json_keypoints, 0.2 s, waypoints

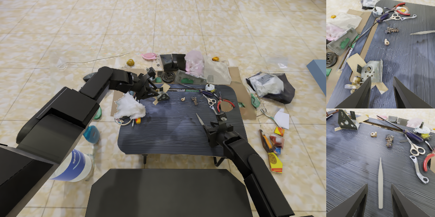R 470 -175 50, 76 31 -56, 37 -93 0, 37. L 622 58 94, 18 -75 -64, -97 -23 0, 35. Base. Camera 217 24 633, 50 0 -86, 0 -100 0
{"right": {"points": [378.2, -212.0, 117.5, 459.4, -148.5, 49.8, 480.6, -201.0, 49.7]}, "left": {"points": [600.4, 147.8, 170.6, 595.0, 51.6, 94.1, 648.3, 64.3, 94.0]}, "base": [0.0, 0.0, 0.000]}

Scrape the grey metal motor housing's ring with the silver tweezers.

{"right": {"points": [374.7, -211.6, 115.4, 455.1, -148.0, 46.9, 476.5, -200.2, 46.7]}, "left": {"points": [599.9, 147.4, 169.9, 594.2, 51.4, 93.1, 647.3, 63.9, 93.0]}, "base": [-0.2, 0.0, 0.000]}
